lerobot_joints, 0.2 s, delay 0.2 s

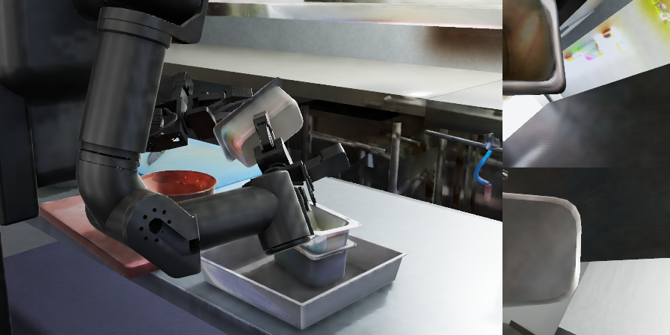R joints 17 -1 -8 -107 -62 44 51, 381 -86 254, 56 72 42, 56 5 -83, 72. L joints 13 16 -25 -119 65 16 -18, 372 -47 301, 57 -78 26, -59 -17 79, 45. Camera -495 -894 533, 69 67 -29, 70 -72 0
{"right_j1.pos": 16.9, "right_j2.pos": -1.1, "right_j3.pos": -7.6, "right_j4.pos": -107.3, "right_j5.pos": -61.6, "right_j6.pos": 43.8, "right_j7.pos": 51.4, "right_grip.pos": 67, "left_j1.pos": 13.3, "left_j2.pos": 16.5, "left_j3.pos": -25.5, "left_j4.pos": -119.4, "left_j5.pos": 64.9, "left_j6.pos": 15.6, "left_j7.pos": -18.0, "left_grip.pos": 42}

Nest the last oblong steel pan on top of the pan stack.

{"right_j1.pos": 16.9, "right_j2.pos": -1.1, "right_j3.pos": -7.6, "right_j4.pos": -107.3, "right_j5.pos": -61.7, "right_j6.pos": 43.8, "right_j7.pos": 51.4, "right_grip.pos": 42, "left_j1.pos": 13.1, "left_j2.pos": 16.6, "left_j3.pos": -25.5, "left_j4.pos": -119.4, "left_j5.pos": 65.6, "left_j6.pos": 16.0, "left_j7.pos": -18.1, "left_grip.pos": 0}
